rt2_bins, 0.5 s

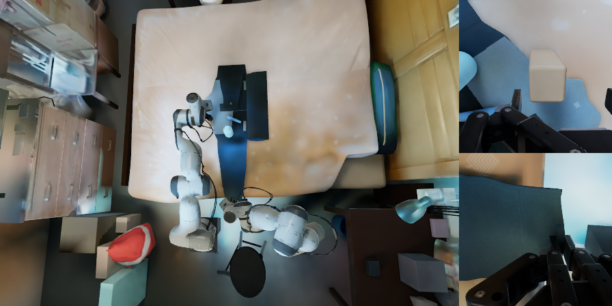R 166 87 36, 14 0 -99, -99 -2 -14, 10. L 768 279 167, 0 0 -100, 53 85 0, 88. Camera 264 -26 1721, 16 8 -98, 0 -100 -8

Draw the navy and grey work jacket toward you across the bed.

0 128 128 130 128 128 129 123 128 123 114 128 128 128 0
